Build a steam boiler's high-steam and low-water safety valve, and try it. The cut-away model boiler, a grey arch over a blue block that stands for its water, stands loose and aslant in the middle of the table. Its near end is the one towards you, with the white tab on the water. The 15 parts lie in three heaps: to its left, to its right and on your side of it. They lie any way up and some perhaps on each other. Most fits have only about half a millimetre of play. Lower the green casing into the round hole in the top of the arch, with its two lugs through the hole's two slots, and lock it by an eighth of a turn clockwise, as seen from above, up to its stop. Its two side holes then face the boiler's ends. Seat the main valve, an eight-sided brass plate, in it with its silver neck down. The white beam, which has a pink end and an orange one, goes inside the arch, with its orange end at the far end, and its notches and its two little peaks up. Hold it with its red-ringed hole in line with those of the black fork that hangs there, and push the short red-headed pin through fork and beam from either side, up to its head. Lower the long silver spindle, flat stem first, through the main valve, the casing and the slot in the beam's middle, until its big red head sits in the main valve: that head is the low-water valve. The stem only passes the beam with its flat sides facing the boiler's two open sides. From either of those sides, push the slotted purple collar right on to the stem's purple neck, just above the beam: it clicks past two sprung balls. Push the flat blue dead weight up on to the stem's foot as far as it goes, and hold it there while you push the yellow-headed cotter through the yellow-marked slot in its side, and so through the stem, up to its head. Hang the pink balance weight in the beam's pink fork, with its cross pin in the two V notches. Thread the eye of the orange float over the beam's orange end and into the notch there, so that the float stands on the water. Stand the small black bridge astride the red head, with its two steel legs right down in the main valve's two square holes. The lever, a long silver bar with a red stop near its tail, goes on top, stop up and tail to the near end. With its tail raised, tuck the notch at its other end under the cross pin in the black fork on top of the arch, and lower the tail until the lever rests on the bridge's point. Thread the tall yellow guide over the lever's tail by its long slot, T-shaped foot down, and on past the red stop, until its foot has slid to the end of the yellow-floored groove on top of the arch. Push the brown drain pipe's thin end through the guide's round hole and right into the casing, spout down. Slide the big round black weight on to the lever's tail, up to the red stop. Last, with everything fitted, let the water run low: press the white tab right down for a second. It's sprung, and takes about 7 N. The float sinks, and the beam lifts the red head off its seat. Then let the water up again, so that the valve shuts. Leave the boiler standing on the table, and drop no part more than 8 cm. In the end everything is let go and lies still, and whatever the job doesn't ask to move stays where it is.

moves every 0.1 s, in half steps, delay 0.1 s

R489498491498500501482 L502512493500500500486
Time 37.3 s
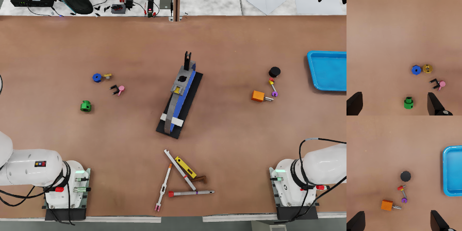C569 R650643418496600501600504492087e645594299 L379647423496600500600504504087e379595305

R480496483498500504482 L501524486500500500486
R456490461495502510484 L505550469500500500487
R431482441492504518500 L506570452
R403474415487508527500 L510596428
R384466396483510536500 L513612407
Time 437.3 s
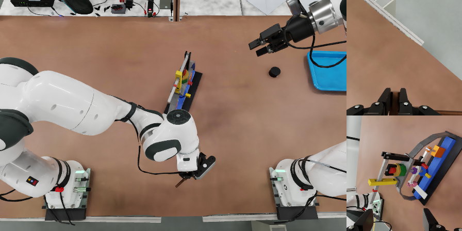C569 R572648367425566493564575518070e660592257 L525720268524589461431488429016e412598292

L432426538492442509490
L460440524494460505490
L458418528487448503490
L454400532479436503490
L443386541470424505490
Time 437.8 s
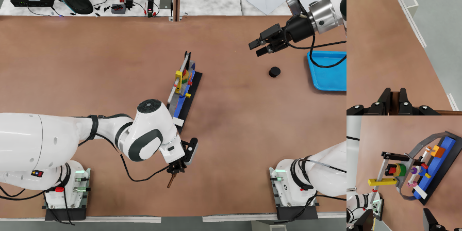C569 R572648367425566493564575518070e660592257 L512710274531587462464474410016e397590264

L437374546467418505490
L436374542463416503490
L436378539459416501490
L436390542453418501490
L436398545449420502490
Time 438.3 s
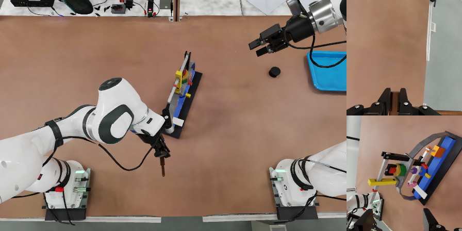C569 R572648367425566493564575518070e660592257 L496696286542583463518453414016e385594238

L437410552445422500490
L439416555442422500490
L440426565438424498490
L442432574436426500490
L441440582435430498490
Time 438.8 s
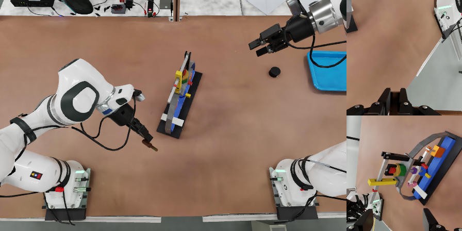C569 R572648367425566493564575518070e660592257 L479686299555574463561433457016e379597230

L444448588433432499490
L442456595430436502490
L444466601429438503490
L456480609427444505490
L467494615425446504490
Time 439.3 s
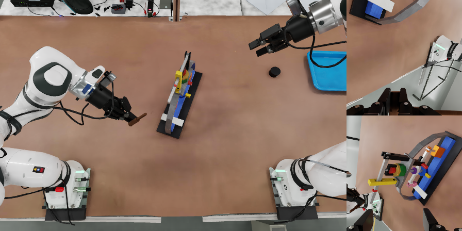C569 R572648367425566493564575518070e660592257 L465683315570562464570432520016e383595235

L508512601422452504490
L546524590420454503490
L595532555423458500490
L632536531425458499490
L651538507433462499490
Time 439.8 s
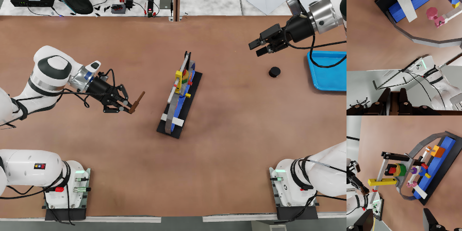C569 R572648367425566493564575518070e660592257 L465690326579549463558460571016e387589255

L657536492438466501490
L649530493448470500490
L641526498453474498490
L620514526465480496490
L604506553472484495490
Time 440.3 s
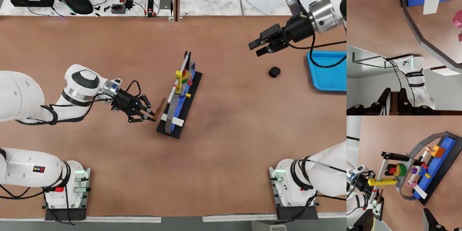C569 R572648367425566493564575518070e660592257 L487700321584540463543493590016e390588272

L583496569482488494490
L569490570491492492490
L554488554495494491490
L542488540499496493490
L533486532500496494490
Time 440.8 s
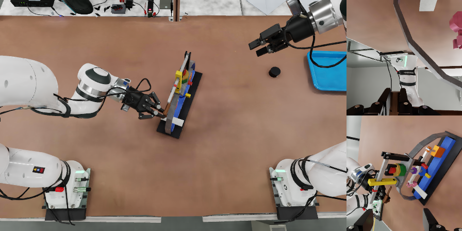C569 R572648367425566493564575518070e660592257 L495702326586536463539502592016e392589284

L529486528500496494490
L528484526500496494490
L528484526500496494490
L525486523500496494490
L520492517
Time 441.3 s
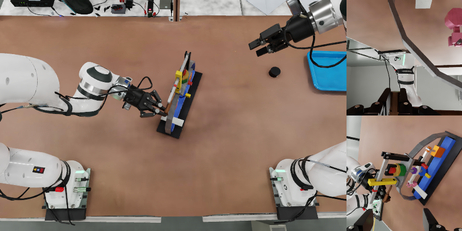C569 R572648367425566493564575518070e660592257 L497700328586535463538502592016e392589285

L512498508
L507502502
hold
hold
hold
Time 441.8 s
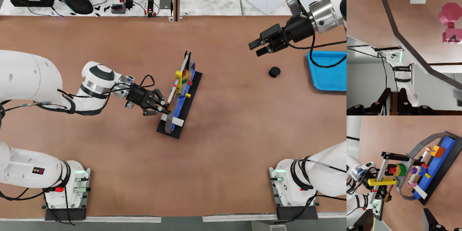C569 R572648367425566493564575518070e660592257 L499700330587533464537502593016e393590288

hold
hold
hold
hold
hold
hold
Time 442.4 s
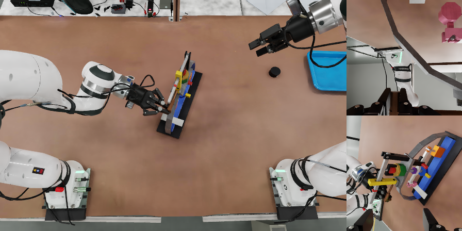C569 R572648367425566493564575518070e660592257 L499700330587533464537502593016e393590288

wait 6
L498498504
L501498507
L502498511503498500490
L505496515
L505496512
L505494509
L505494509
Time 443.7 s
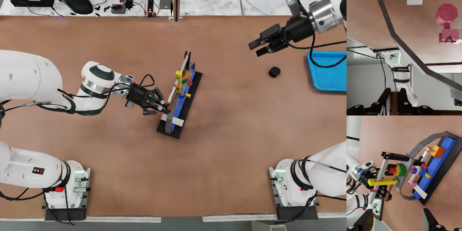C569 R572648367425566493564575518070e660592257 L499700331587534465537501593016e393590288

L505494509
L505496506
L505496506
L504496505
L504498505
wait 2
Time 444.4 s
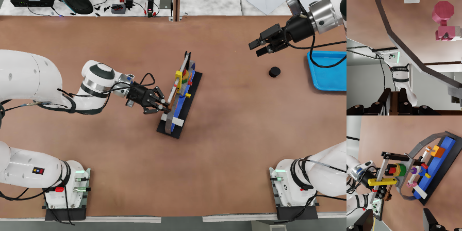C569 R572648367425566493564575518070e660592257 L500699332588534466537500593016e393590288

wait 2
L501504504
L505504509
L505504509
L504504507
L504506505
L504506505
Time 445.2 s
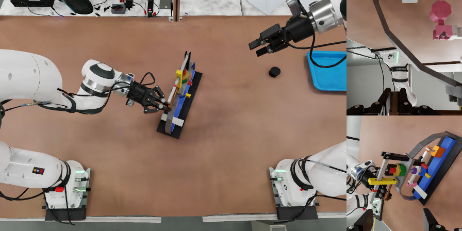C569 R572648367425566493564575518069e660592257 L500699333588534466536499593016e393590288

L504506505
L504504505
L501504504
hold
hold
L496500495
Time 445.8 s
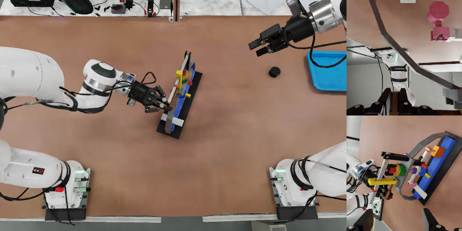C569 R572648367425566493564575518069e660592257 L501700334588533466536500593016e393591290

L495500494
L495500494
L495500494
L495500494
L495498494
L495498494
L496498495
L496498495
L496498495
L496498495
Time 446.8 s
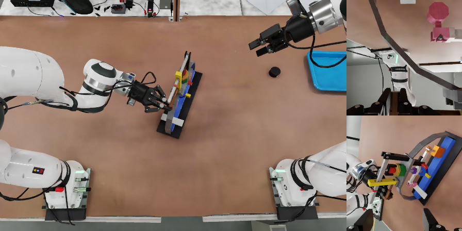C569 R572648367425566493564575518069e660592257 L501700334588534466537500593016e393591290

L496498495
L496498495
L496498495
L497498497
L497498497
hold
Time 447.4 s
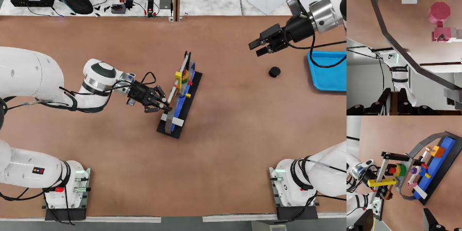C569 R572648367425566493564575518069e660592257 L501700334587534465537501593016e393591290

hold
hold
hold
L503498503
L503498503
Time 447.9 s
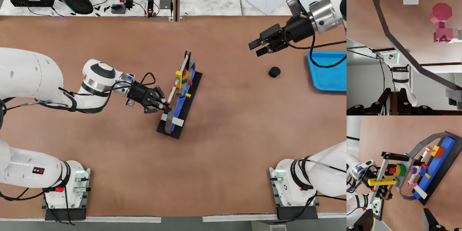C569 R572648367425566493564575518069e660592257 L500700333587534465537501593016e393590289

hold
L504498507500500497490
L506498510
L509498516
L510500521
L511500522
L512500526
L513500531
L515502532
L516502537
L518502542
L518502542
L521502545
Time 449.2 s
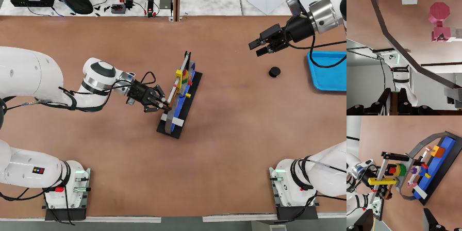C569 R572648367425566493564575518069e660592257 L500700334587534464538500593016e393591290

L522502550
L519502544
L521502545
L521504545
L519504544
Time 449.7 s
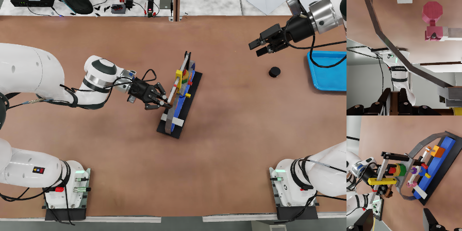C569 R572648367425566493564575518069e660592257 L501699337587534464538501593016e393591292

L521504545
L522504547
L521504545
L522504547
L521504548
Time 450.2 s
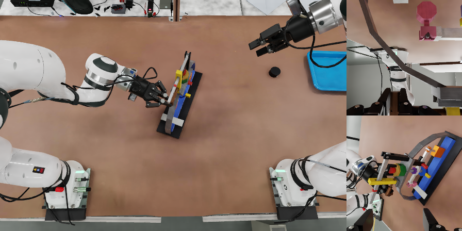C569 R572648367425566493564575518069e660592257 L502699339587534464538501593016e393592294

L521504545
L520504541
L517504538
L517504535
L516504534
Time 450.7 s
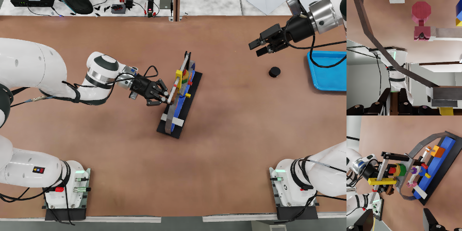C569 R572648367425566493564575518069e660592257 L503699341587534464538501593016e393593296

L515504529
L510504521
L506504510
L504502505
L504502505
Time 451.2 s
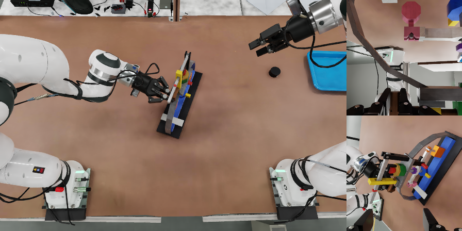C569 R572648367425566493564575518069e660592257 L504699344587533464538500593016e394594299

L504502505
L501502502500498500514
L498500501500500500512
L498500501500500500512
L499502496
L499506490
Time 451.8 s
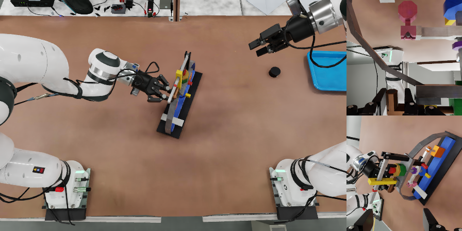C569 R572648367425566493564575518069e660592257 L504699345588533465537500593028e394594299

L499506490
L499506490
L499506490
L499506490
L499506490
L499504490
L499504490
L499502490
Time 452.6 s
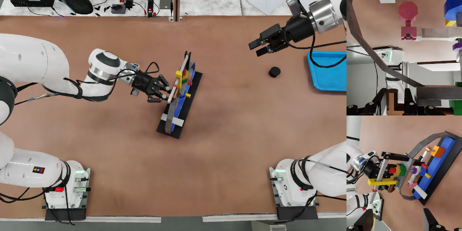C569 R572648367425566493564575518069e660592257 L504699345588533465537500593028e394594300

L499502490
L499502493
L498502494
L498500494
hold
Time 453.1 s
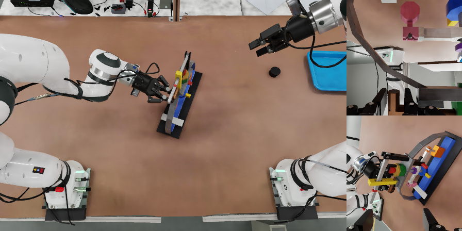C569 R572648367425566493564575518069e660592257 L504700345587533464538500593028e394594300

hold
hold
hold
hold
hold
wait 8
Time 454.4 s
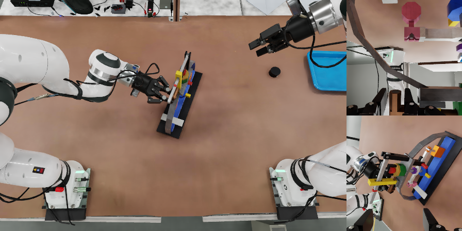C569 R572648367425566493564575518069e660592257 L504700344587533464538500593028e394594299

hold
hold
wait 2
R508512506500500497510 L491496505
R517522514499500496510 L484494509
R538548528499498490509 L468488515
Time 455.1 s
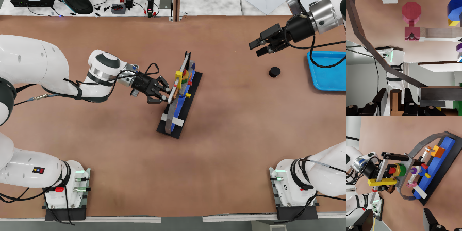C569 R573648367425566493564575518075e659592258 L504699344587533465537500593028e394594299

R554572541501498483500 L455484518
R575600557503494476500 L437474525507504502500
R587616570505492469500 L424468531514510504500
R595624579504490462500 L416452546530518504500
R596626586506488458500 L413440562541526504500
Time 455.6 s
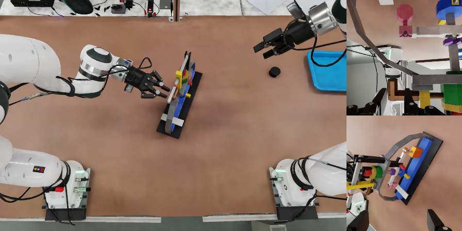C569 R584662374433574493572567517080e656590263 L496695349588533466537497593028e391592296

R594624591505484454500 L419426578555534503500
R592624592504480452500 L428418591565540502500
R594622591501478452500 L433418597571546500540
R594622591501476452500 L439420600574552500540
R595620592499472453500 L440424602571556500540
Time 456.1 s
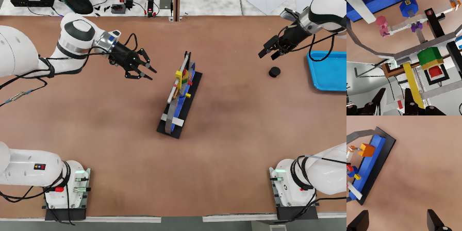C569 R602685386458590488587544523080e647590280 L483679362581545463554466577035e388590290

R595620592496470453500 L440428605571558500528
R597618591493468456500 L439430610568560499517
R597620591491466455500 L439432619564562498505
R598620590488464458500 L440436623557560499500
R598620590486464459500 L439438629551558498500
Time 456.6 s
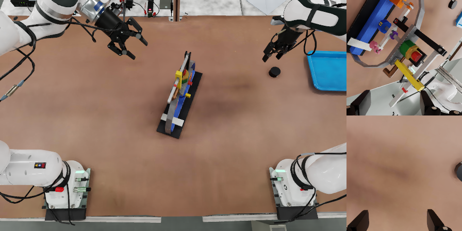C569 R619708399487597479592520535080e637596302 L472660377569562462572439533070e386591293

R601620590486464462500 L444448622541550499500
R601620590486464465500 L449458615531542499500
R600616585485468471500 L459478596521530500500
R595612582485470473500 L466492580514522501500
R579598564487474479500 L474508559510514502500
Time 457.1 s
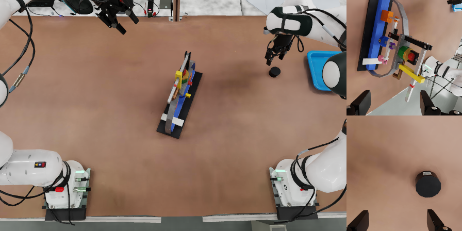C569 R637731412511595470587505549080e629610324 L465647391561569461575434500070e385595305

R562586547490478485500 L478518545505510503500
R538558528495484491500 L480522538504506505500
R522536516498486494500 L481524533504506505500
R509512513500488497500 L481524533504506505500
R505498515503488497500 L482524531504506505500
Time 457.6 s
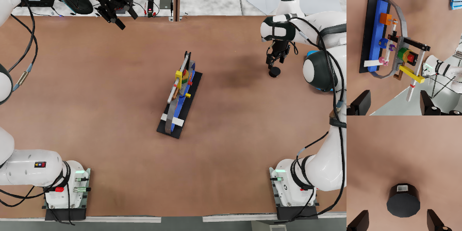C569 R647747417520592465585502553080e628623336 L464646394560569460575433497070e385598309

R503492516503488497500 L486518530503504503500
R502494514503488497500 L493512522
R502494514502488499500 L496504514
R502494511502488499500 L498498504
R499496511502492499500 L499496498
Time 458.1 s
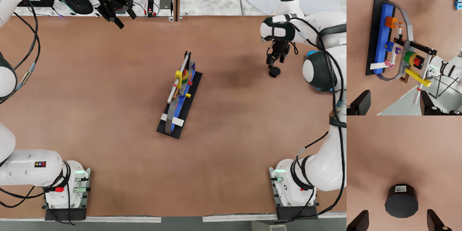C569 R647747417521592466584501555080e628624336 L462649398558570459575435495070e385600313

R498498507502494499500 L499496496
L500498494
L500500494
L499500496
L499500496
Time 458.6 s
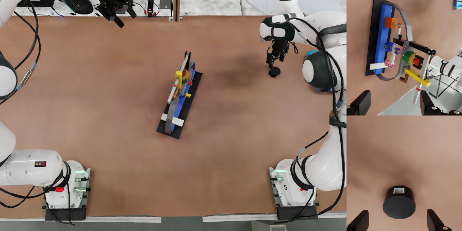C569 R647746419522592467582501558080e627624336 L462648398558570459575434494070e385600314

L499500496
L499500496
L499500496
L499500496
L499502496
L499504496
L497504497
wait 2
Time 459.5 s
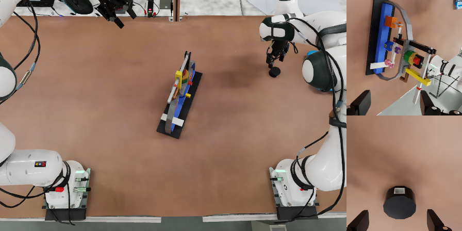C569 R647746419522592467582501558080e627624336 L462648397558571459576435494070e385600313

hold
hold
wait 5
L504500502
L506508492502500499460
L510518481500500500460
